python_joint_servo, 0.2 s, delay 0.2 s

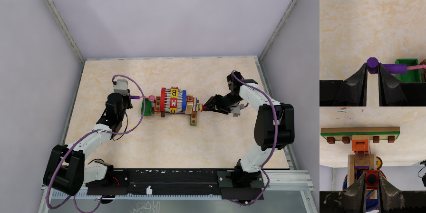R joints 4 99 69 -54 -29 99, 324 -172 101, 3 50 -87, -100 8 1, 17. L joints -19 70 32 23 -13 -3, 374 221 154, 96 -8 -28, -8 -100 0, 16. Camera -157 25 959, 50 4 -87, 1 -100 -4
right.servo_j([0.064, 1.737, 1.210, -0.948, -0.511, 1.735])
right.gripper.move(0.017)
left.servo_j([-0.327, 1.229, 0.552, 0.395, -0.230, -0.060])
left.gripper.move(0.016)

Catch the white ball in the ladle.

right.servo_j([0.068, 1.673, 1.253, -1.093, -0.509, 1.719])
right.gripper.move(0.004)
left.gripper.move(0.001)
